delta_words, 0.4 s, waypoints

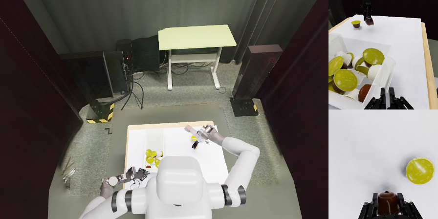R 225 1345 565, -15 99 6, 70 7 71, 37. L -141 1330 345, 89 34 30, 32 0 -95, 7. Camera 1405, -1 82 57, 100 2 0

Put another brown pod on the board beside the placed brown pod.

R down 19 near 2 tipaway 0 open 24 L right 0 tipaway 0 close 7
